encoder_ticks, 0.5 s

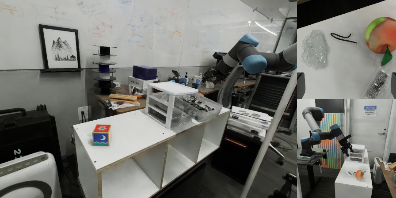R joints -219 -64 98 -154 -73 -16, 688 -285 483, 56 -7 -83, -28 -95 -11, 85. Camera 250 544 654, 72 -60 -34, -61 -78 8
-439,1323,3164,292,1218,1867,85

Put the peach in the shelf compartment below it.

-487,1493,3109,88,1268,1764,85
